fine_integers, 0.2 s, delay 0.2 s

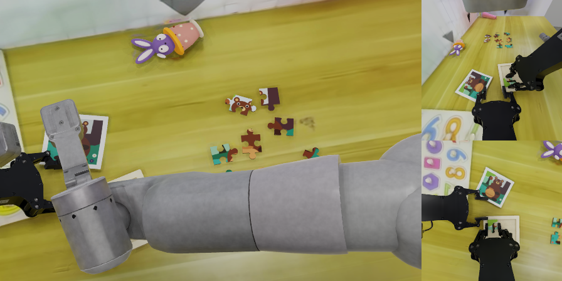R 428 161 23, 41 10 -91, 23 -97 -1, 27. L 476 203 20, 17 -81 -57, -98 -20 -1, 46. Camera 120 54 886, 40 -8 -91, -19 -98 0
42787,16135,2324,-29953,-3419,-6602,2717,47550,20301,1955,18218,-14977,9683,4642

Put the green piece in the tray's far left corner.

42846,16427,2309,-30023,-3284,-6702,2212,47549,20293,1978,18211,-14996,9684,4488
